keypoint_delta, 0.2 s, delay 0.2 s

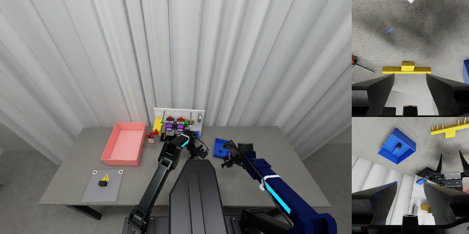R 294 753 417, -9 78 62, -91 19 -37, 44. L 150 939 478, 47 80 -38, 66 -4 75, 54. Camera 996, -1 72 70, 100 1 0

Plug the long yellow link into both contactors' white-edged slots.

R500500500504499502496501498 L511514499503495482490490482
